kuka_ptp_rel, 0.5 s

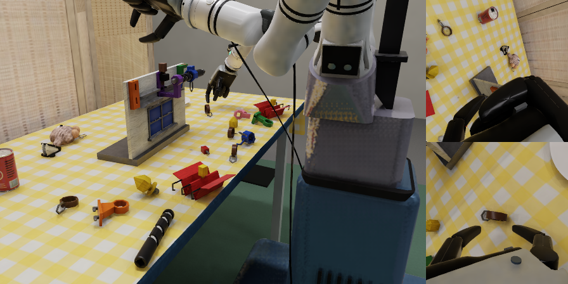R joints 27 -105 90 -70 21 58 -107, 478 -362 46, 11 64 -76, 70 -59 -40, 44, tips -7 68 134, -6 132 141, -14 89 85, -32 88 81, -51 93 79. L joints 1 -63 -26 -131 95 71 63, 364 265 338, 66 -14 -73, 66 -36 66, 30, tips 13 69 134, 15 122 140, 20 86 84, 37 87 77, 55 94 73. Camera -49 878 391, 36 -86 -35, -92 -39 0

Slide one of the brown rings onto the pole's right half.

R: PTP_REL {A1 1.74, A2 -3.92, A3 -1.50, A4 3.34, A5 -4.58, A6 -2.60, A7 3.14}
R: GRIP(50.9)
L: GRIP(33.4)
